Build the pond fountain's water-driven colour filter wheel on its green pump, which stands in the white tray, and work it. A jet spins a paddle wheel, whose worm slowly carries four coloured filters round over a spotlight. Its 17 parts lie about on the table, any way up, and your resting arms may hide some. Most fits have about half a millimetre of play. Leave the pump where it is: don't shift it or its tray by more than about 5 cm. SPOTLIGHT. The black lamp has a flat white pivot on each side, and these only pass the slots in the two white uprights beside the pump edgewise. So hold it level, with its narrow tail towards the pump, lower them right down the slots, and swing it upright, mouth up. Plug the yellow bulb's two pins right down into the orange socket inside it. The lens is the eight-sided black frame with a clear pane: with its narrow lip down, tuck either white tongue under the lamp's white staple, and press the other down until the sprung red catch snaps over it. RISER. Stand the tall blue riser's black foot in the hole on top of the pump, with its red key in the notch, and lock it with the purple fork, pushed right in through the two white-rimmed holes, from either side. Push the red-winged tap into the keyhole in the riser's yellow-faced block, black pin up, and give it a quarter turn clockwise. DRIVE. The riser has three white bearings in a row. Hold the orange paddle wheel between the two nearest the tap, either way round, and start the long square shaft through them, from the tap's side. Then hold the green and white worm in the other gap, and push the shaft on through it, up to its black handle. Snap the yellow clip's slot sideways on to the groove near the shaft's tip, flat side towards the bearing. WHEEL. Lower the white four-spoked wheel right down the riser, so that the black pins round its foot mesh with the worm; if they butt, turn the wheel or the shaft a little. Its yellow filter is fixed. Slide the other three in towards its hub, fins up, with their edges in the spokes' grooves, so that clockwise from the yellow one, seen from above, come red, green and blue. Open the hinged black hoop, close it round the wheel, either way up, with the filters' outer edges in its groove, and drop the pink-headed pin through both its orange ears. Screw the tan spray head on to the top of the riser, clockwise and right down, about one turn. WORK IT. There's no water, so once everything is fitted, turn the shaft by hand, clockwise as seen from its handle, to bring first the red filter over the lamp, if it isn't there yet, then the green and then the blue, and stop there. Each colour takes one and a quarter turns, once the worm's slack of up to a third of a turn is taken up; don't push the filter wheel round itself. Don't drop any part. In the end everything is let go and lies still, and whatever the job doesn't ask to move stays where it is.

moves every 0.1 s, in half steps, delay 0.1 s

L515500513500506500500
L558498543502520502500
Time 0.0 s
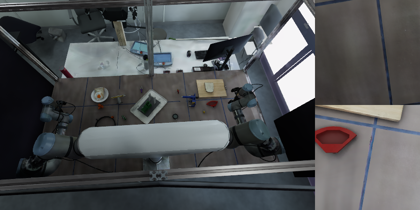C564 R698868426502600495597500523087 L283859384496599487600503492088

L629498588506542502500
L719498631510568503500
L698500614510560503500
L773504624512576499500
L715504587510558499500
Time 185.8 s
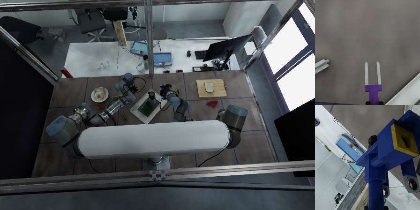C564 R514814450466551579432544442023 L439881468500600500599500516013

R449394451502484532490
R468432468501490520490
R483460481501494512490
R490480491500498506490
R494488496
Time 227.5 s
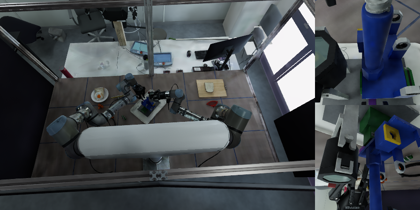C564 R486850440414549513485500401035 L467876450538588470438501422025

L489476509
L494488508
L494494506
L496498504
hold
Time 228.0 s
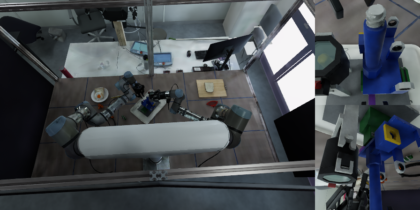C564 R486850440414549513485500401035 L466873451538588471438501422025

hold
L502504500
L502504498
L502504498
L502504498
hold
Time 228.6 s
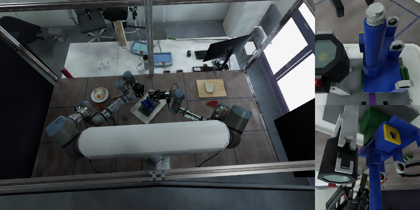C564 R486850440414549513485500401035 L466873452538588471438501421025

hold
hold
hold
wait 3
R514480499500500500493
R528458496500500500493
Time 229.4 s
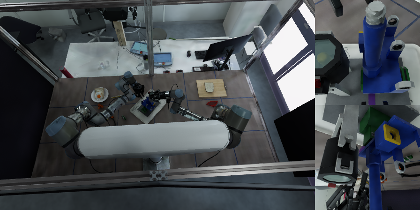C564 R487849440414549513485501401035 L466874451538588471438501422025

R553424491500500500493
R573396488
R563410490
R547434493
R526462494
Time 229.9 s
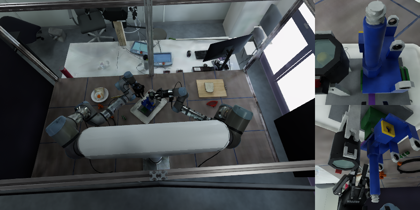C564 R494838438414549513485501401028 L466874451538588471438501422025

R514480497
R506492498
R504496498
hold
hold
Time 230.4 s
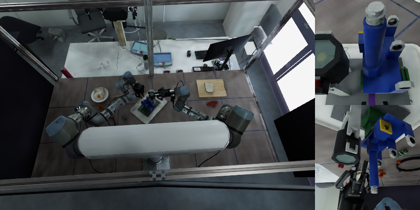C564 R496835438414549513485501401028 L466874451538588471438501422025

hold
R500504502
R500508506504500498500
R501514512510500497500
R505524518516500495500
R508536527525500491500
R512548533531498490500
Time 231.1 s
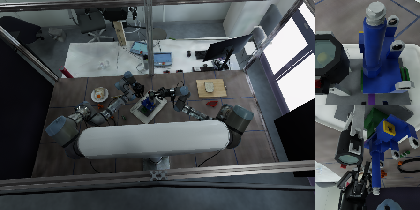C564 R497837440414549515485505401028 L466874451538588471438501422025

R518558539537498486500
R521568545543496482500
R527578552549496477500
R535586556554496473500
R541594560558494467500
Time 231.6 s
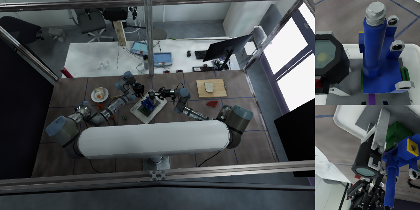C564 R500846446419552525488527405028 L466874451538588471438501422025

R549600561562492464500
R556606563565492458500
R564610564567490452500
R572612562569488448500
R579614561570486442500
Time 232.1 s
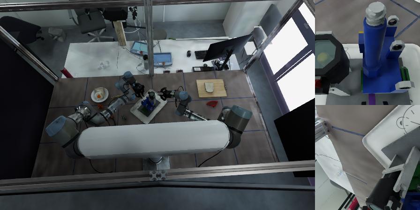C564 R509862457430557542503561421028 L466874451538588471438501422025

R587616559570482436500
R593616556570480432500
R599614552568478426500
R603610548567478422500
R608606544563476420500
